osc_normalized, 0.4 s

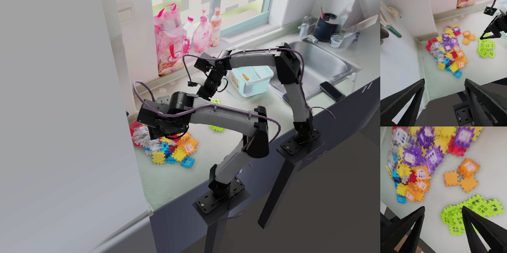R 378 42 128, 13 36 -92, 55 -80 -23, 67. L 219 328 297, 58 -18 -79, -30 -95 0, 71. Camera -376 655 1093, 52 -38 -76, -58 -81 1

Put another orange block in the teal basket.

[-0.041, 0.331, -0.112, 0.008, -0.031, 0.138, -0.52, 0.000, 0.000, 0.000, 0.000, 0.000, 0.000, -0.60]
